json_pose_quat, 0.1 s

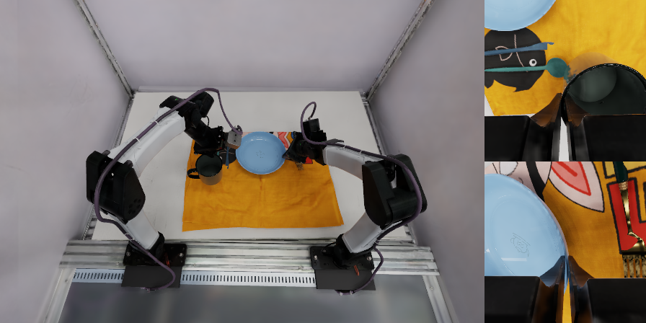R 369 -144 51, 55 29 -79, -22 -86 -47, 4. L 308 125 153, -1 -45 -89, -99 10 -4, 5. Camera -111 16 850, 49 1 -87, 2 -100 0
{"right": {"position": [0.369, -0.144, 0.051], "rotation": [0.203, -0.929, 0.173, -0.256], "gripper": 0.004}, "left": {"position": [0.308, 0.125, 0.153], "rotation": [0.157, 0.648, -0.726, 0.171], "gripper": 0.005}}

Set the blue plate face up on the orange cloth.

{"right": {"position": [0.378, -0.146, 0.049], "rotation": [0.206, -0.922, 0.186, -0.271], "gripper": 0.000}, "left": {"position": [0.274, 0.108, 0.135], "rotation": [0.214, 0.537, -0.805, 0.133], "gripper": 0.000}}
